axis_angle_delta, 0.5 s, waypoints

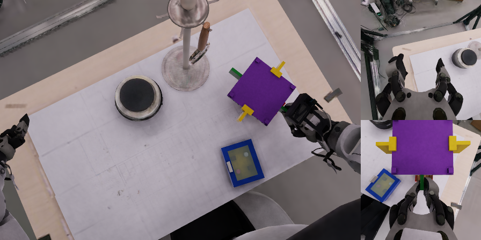R 264 -313 122, 71 29 -64, 41 -91 6, 8. L 542 314 212, 72 -28 -63, -27 -96 12, 77. Camera 230 20 1024, 16 -8 -98, -46 -89 0

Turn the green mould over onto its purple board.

right position: 0.3 5.4 3.8; rotation: -0.13 -0.77 0.62 33.0; gripper: 0.0
left position: -8.2 -9.9 5.6; rotation: -0.56 0.82 -0.12 33.7; gripper: 3.6
